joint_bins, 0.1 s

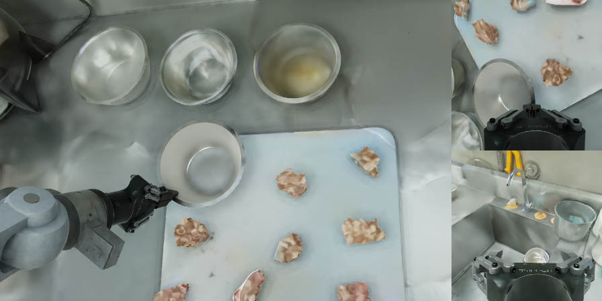R joints -130 35 109 91 39 -22 -75, 309 -591 240, 72 38 -57, 48 -88 2, 102. L joints 71 32 12 -120 1 -10 9, 354 389 67, 39 -25 -89, -74 49 -46, 2. Camera 153 11 873, 31 33 -89, 10 -95 -31

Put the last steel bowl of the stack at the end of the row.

128 128 128 128 128 128 128 255 128 128 128 128 128 128 128 0
